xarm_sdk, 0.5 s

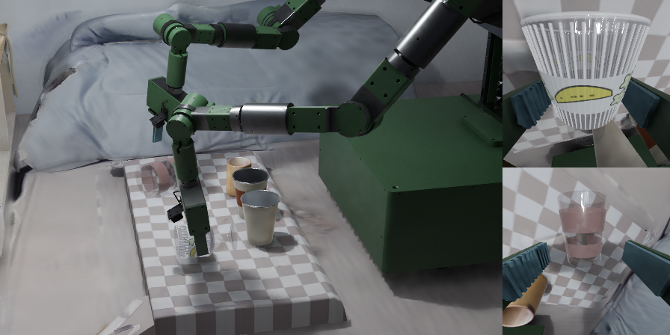R 646 -215 120, 12 -15 -98, 47 -86 19, 86. L 622 132 51, -13 -20 -97, 3 -98 20, 68. Base. Camera 816 1655 912, -18 -89 -41, -98 20 0
right.set_servo_cartesian([646.4, -215.3, 119.8, 169.1, -1.7, 29.1])
right.set_gripper_position(846)
left.set_servo_cartesian([622.2, 132.0, 51.0, 168.2, 7.8, -0.1])
left.set_gripper_position(668)
base.move(0.0, 0.0, 0.0)

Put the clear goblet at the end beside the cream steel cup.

right.set_servo_cartesian([646.3, -215.3, 119.7, 169.1, -1.7, 29.1])
right.set_gripper_position(850)
left.set_servo_cartesian([584.0, 149.5, 95.0, 153.0, -3.6, -18.4])
left.set_gripper_position(268)
base.move(0.0, 0.0, -0.1)
